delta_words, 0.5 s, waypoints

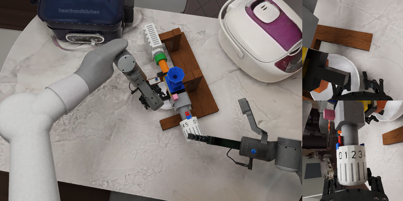R 140 766 126, -91 33 24, 37 92 13, 57. L 20 899 282, 44 84 -31, -78 19 -59, 25. Camera 949, 0 95 31, 100 0 0

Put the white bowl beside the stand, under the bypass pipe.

R tipnear 5 tipleft 13 close 40 L right 0 cw 1 open 1
